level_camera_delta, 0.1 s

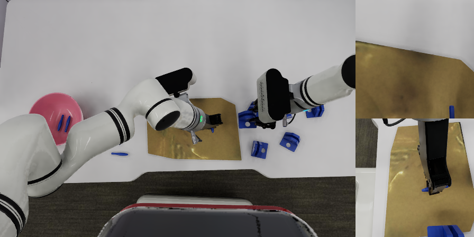R 156 751 167, -35 94 0, -1 0 100, 19. L 49 810 152, 34 94 7, 92 -34 19, 8. Camera 861, -5 98 21, 100 5 0

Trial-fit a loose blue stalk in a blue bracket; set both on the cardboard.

R498506502500501500481 L508526499505504503492
